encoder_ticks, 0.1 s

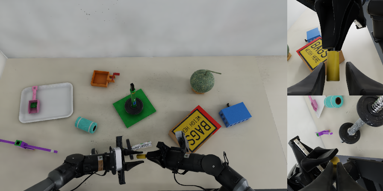R joints 42 55 -30 69 31 23, 144 -37 238, 23 84 -50, -40 -38 -83, 5. L joints -38 70 -20 64 -46 -23, 142 5 217, 15 -94 -29, -96 -7 -28, 27. Camera -2 -7 1046, 43 -1 -90, -2 -100 0
2525,2676,1705,2832,2406,2315,5,1616,2848,1817,2776,1525,1791,27

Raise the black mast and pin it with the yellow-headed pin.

2522,2675,1709,2843,2405,2302,0,1619,2852,1812,2774,1519,1796,0
